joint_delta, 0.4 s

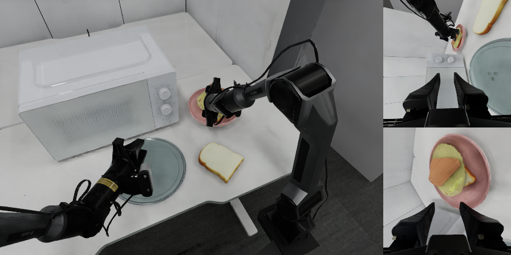R joints 9 105 -50 64 -17 58, 447 -292 99, 72 -13 -68, -58 42 -70, 56. L joints -53 97 -28 -9 -52 86, 281 -5 190, 71 -68 -21, -24 5 -97, 30. Camera -112 21 727, 58 -26 -77, -40 -92 0

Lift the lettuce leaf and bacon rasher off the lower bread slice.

R495550454567496493499 L500500500500500500499
